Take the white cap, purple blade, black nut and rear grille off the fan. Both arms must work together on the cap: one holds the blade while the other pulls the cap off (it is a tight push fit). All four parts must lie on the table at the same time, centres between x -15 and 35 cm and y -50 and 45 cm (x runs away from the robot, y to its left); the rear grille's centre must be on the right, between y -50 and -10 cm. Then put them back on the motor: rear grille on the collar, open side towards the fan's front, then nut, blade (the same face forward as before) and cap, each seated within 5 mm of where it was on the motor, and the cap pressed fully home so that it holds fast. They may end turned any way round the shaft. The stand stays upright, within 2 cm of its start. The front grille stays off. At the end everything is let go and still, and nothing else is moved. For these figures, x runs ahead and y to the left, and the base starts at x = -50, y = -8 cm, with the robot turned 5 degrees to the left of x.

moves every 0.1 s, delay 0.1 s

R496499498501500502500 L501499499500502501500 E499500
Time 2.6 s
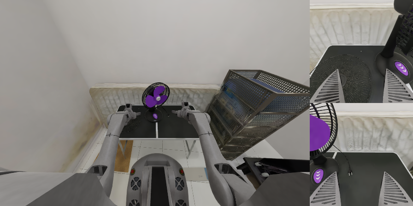C538 R562655411498562579600501501119e553599262 L449658408499564577600500502119e440600261 E500539

R493497495502500503500 L502498497500503503500
R485493490504501507500 L504495493500506507500
R478490486506501510500 L505494490500509509500
R473489481507501512460 L504492488500511511500
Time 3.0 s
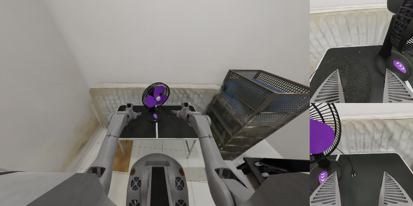C538 R557652409495558581600507501119e551599258 L452656407500564577600506495120e438599260 E500539

R471488479508501513460 L503492487500511512500
R477491483506500510460 L502494489500508509500
R478492482506500511480 L502494490500508509500
R475488481507500513488 L505493489500510511500
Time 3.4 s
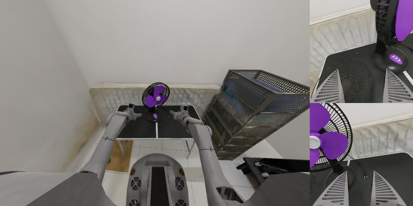C538 R547647403487548587597523502061e547600246 L454652403502563577596520481120e430598259 E500539

R479491482505500511500e499499473 L503493490500509510500
R479491483505500510500e502499475 L502493490500509510500
R474489481506499511500 L504492490501510511500
R478491483505499510500 L503493492501509509500
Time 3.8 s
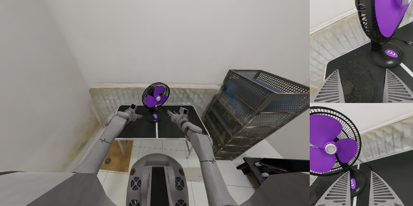C538 R537642397480538590593538505054e545599236 L457649399504563578589533469120e423595259 E500539

R476490483505499511500 L503493491500509510460
R471487481506498513500e501497477 L505492490501510511460
R475490483504499511500e506498480 L503491493501508509474
R478493482504498510500 L504491494501509510493
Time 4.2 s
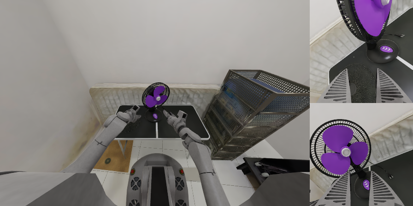C538 R527636390473526593585552510054e543598228 L460646396506563578579545458075e416591259 E500539

R474490481505497512500 L506490493501510511494
R477492482504498511500 L503490494502508510500
R476491483504498511500 L503490494502508510500
R472488481505497513500e504497486 L506490493501510511500
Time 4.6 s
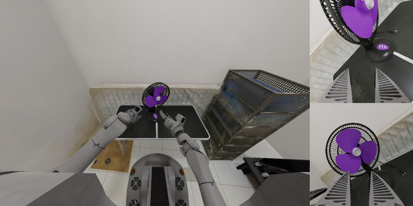C538 R518632384467516593576563517054e543596222 L463643392507562578566555450068e410587262 E500539

R477492484503497511500e508499489 L503489496501509509500
R482494484503497509500 L503487496502509511500e488487507
R478491484504497510500 L507487493503512513500e487485509
R481494487503497508500 L510486492503513514500
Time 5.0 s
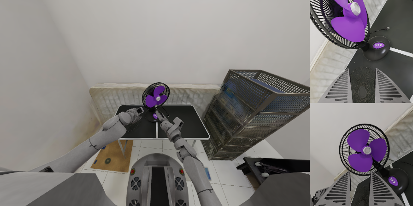C538 R509627378461504592565572524054e544595218 L466640389509562578549565442068e404581265 E500539

R487496491501498506500e506500496 L509484494504514515500
R494498495500499503500e509502497 L509482496504513515500
R499502497 L508482497504513515500
L508481498504513515500
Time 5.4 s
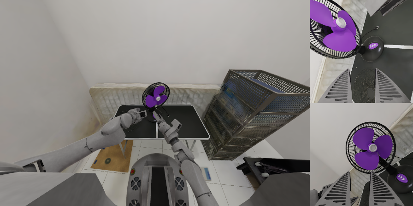C538 R504625375459500591559576527054e545595217 L472636385512561578523575438068e399573271 E500539

L508480498504513515500
L510480500504513514500e495485512
L511479501505513514500e496488510
Re507502500 L515486495504514514500
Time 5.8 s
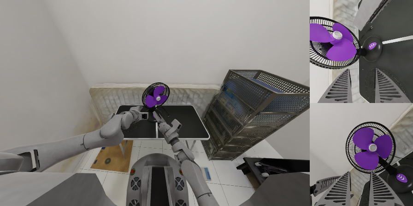C538 R504625375459500591559576527054e545595217 L475629383514560579495580440068e396566278 E500539

Re508502500 L515484497504514514500
L514483499504513514500
R500498502 L515483500505513514500
R500498502 L516483500505514514500
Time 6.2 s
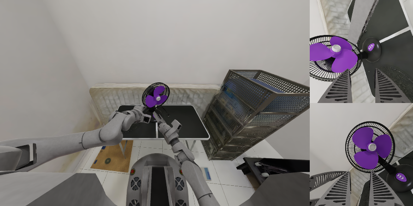C538 R504626375459500591559576526054e547596216 L481625381517560579469579447068e396561282 E500539

L516484500505514515500
L514485500504512514500
L513488500504510511500
L511489501503508509500
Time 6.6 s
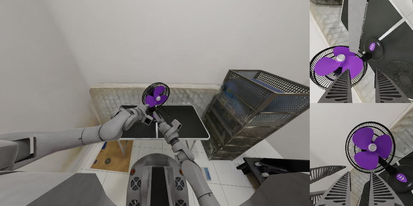C538 R504626375459500591559576527054e547596216 L486620381519558579445573459068e395557285 E500539

L507494500502505505500
L507494501502504504500
L507495499502505504500
L506495500501505504500
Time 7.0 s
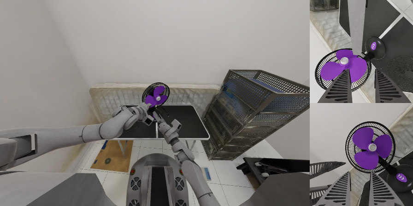C538 R504626375459500591559576527054e547596216 L489618381520558579437569465068e396556287 E500539

L505495500501504504500
L505496500501503504500
L506496500502503504500
L506496500502504504500
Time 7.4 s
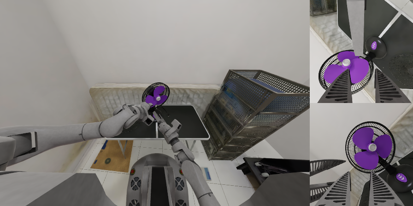C538 R504626375459500591559576527054e547596216 L491616381520558579432566469068e396554288 E500539

L503498500500503502500
hold
hold
L502499499
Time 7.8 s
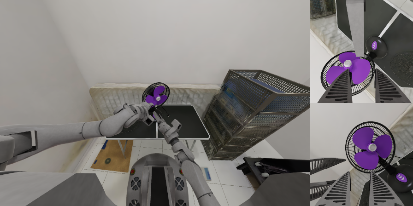C538 R504626375459500591559576527054e547596216 L491616381521558579429565472068e396554288 E500539

L502499499
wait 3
B504497502
B507493504
B511490505
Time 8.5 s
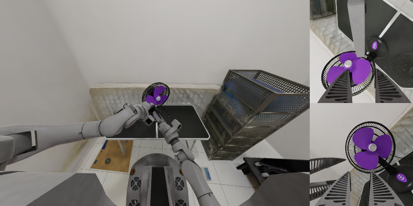C538 R504626375459500591559576527054e547596217 L492615381521558579429565472068e396554288 E500539

B514487506
B515486507
B515485507
B515485507
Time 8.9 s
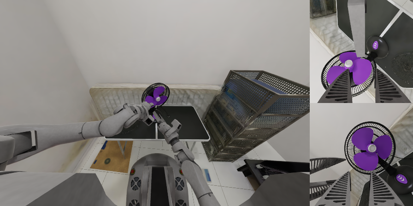C539 R502627375459500591559576526054e544598216 L490617381522558579429565472068e393556289 E500539

B515485506
B516485506
B516485506
B516485507
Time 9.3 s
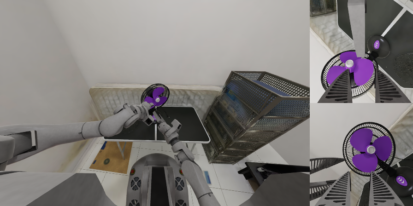C539 R502627375458500591559576527054e546597216 L490617380521558579429565472068e394555288 E500539

B516485507
B516485507
B516485507
B516485507
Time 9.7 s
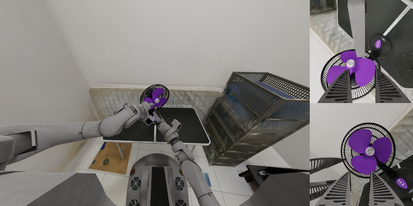C539 R502627374459500591559576526054e543597215 L489617380522558579429565473068e392555288 E500539

B515485506
B515485506
B515485506
B516485507
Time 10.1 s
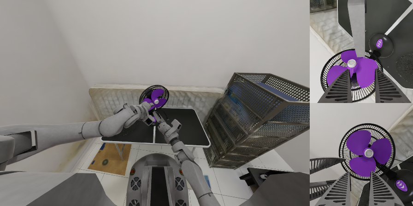C538 R503626375459500591559576526054e545596217 L490616381522558579429565472068e394554289 E500539

B516485507
B516485507
B516485507
B515485507
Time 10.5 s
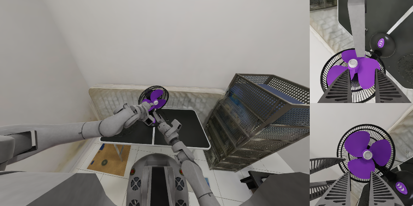C538 R504627380459500591559576527054e547597222 L492617386522558579429565472068e396555294 E500539

B515484506
B515484506
B516484506
B516485507
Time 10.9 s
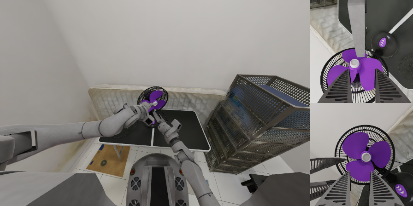C538 R503628373458500591559576527054e546598215 L490618379521558579429565472068e394556286 E500539

B516485507
B516485507
B515485507
B515485506
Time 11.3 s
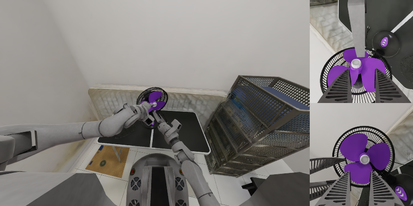C539 R502627374458500591559576527054e545597216 L490617380521558579429565472068e394555287 E500539

B515485506
B512488505
B509491503
B505494502
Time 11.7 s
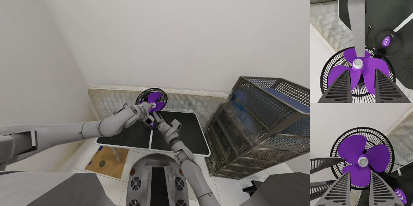C539 R504627374459500591559576527054e546597216 L491616380522558579429565472068e395555288 E500539

hold
hold
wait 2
R499500503 L501502504
R499500506 L502503507
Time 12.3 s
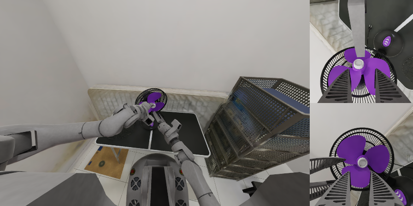C539 R504627374459500591559576527054e546597216 L491616380522558579429565472068e395555288 E500539

R498501514 L504506515
R497501520500501500500 L506508520501500501500
R495500527 L507510525
R494499531 L508512526
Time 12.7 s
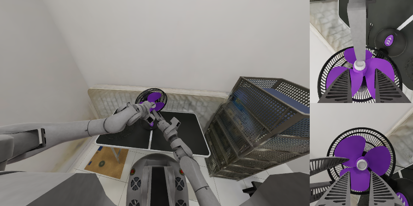C539 R503626380459500591559576526054e545598221 L493619386521557579429565473068e398556290 E500539

R496499520 L505508516
R495500517 L504507513
R495503518 L504508513
R494501519e502504519 L503509514
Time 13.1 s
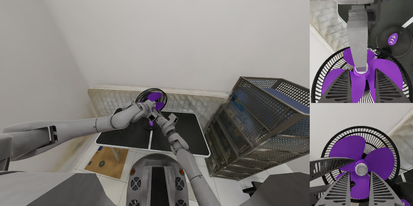C539 R501626388460500591559576527054e544599228 L495622392521557579429565473068e401558293 E500539

R497501512e505503512 L502505508
R497500509 L501505506
R496501509 L501505506
R495501509 L501505506
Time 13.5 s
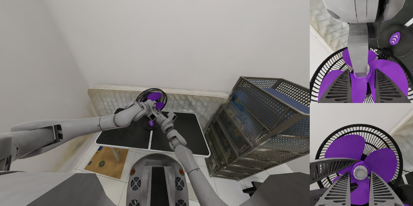C539 R500626393460500591560576526054e544600234 L496624396522557579429565473068e403559295 E500539

R495500507 L501505505
R496500506 L500504504
R496500505 L500504503
R496501505e505502506 L500504503
